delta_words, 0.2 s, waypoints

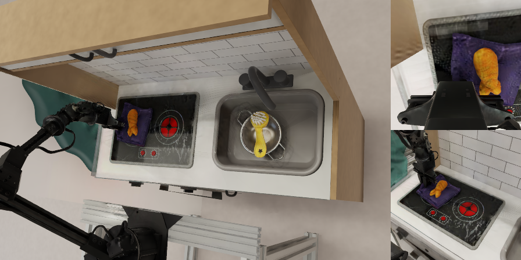R -651 676 219, 0 100 2, 98 1 -22, 9. Camera 696, -50 84 22, 86 51 0

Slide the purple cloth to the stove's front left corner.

R left 24 down 1 near 16 tipnear 1 ccw 1 close 9
